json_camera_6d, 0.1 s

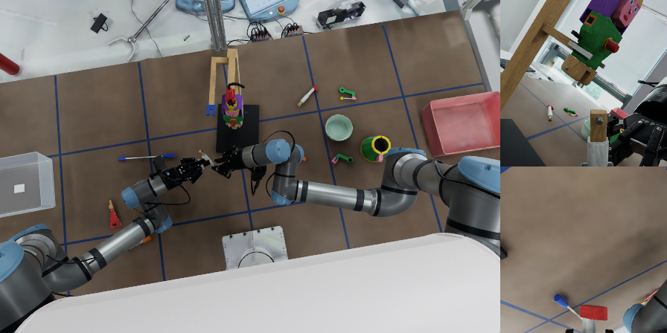R -129 -6 1188, -74 15 65, -26 84 -48, 31. L -170 -18 1172, 88 -44 18, 44 59 -68, 16. Camera 1347, -1 -18 -98
{"right": {"position": [-0.129, -0.006, 1.188], "rotation": [0.618, 0.526, 0.584, -0.256, 0.837, -0.483], "gripper": 0.031}, "left": {"position": [-0.170, -0.018, 1.172], "rotation": [-0.194, -0.677, -0.710, 0.438, 0.588, -0.680], "gripper": 0.016}}

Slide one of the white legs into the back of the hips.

{"right": {"position": [-0.134, -0.005, 1.192], "rotation": [0.618, 0.526, 0.584, -0.255, 0.837, -0.483], "gripper": 0.031}, "left": {"position": [-0.170, -0.018, 1.172], "rotation": [-0.193, -0.677, -0.710, 0.438, 0.588, -0.680], "gripper": 0.000}}
